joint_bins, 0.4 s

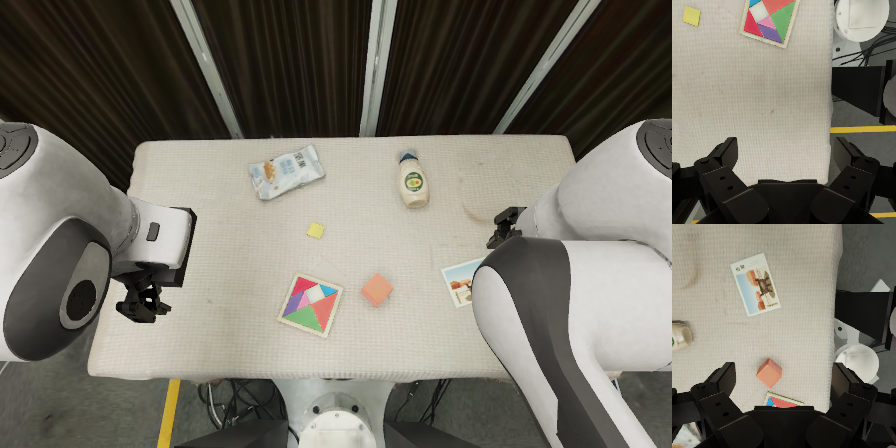R joints 1 -41 -1 -152 0 113 46, 339 -249 326, 2 1 -100, -100 0 -2, 85. L joints -1 -40 -1 -153 1 113 45, 333 243 318, -1 1 -100, -100 3 1, 85. Camera 183 -17 866, 40 2 -92, 1 -100 -1

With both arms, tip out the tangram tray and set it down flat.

133 135 133 123 131 140 131 126 124 134 120 114 123 148 114 124
